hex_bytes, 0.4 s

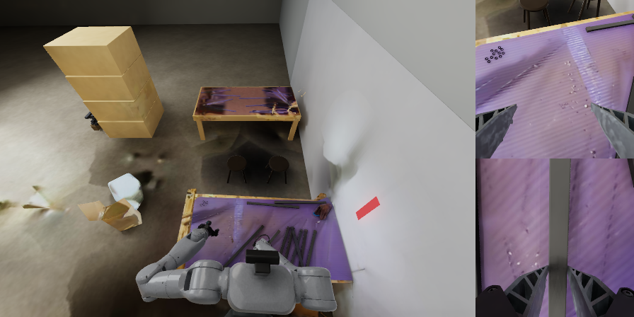R 150 1482 293, 7 100 6, 71 0 -71, 20. L -200 1309 422, 20 83 53, 95 -2 -33, 83. Camera 1539, -1 78 63, 100 1 0

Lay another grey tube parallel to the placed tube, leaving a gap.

66E84E83F7FB7DE83EFFF800800800800800800000
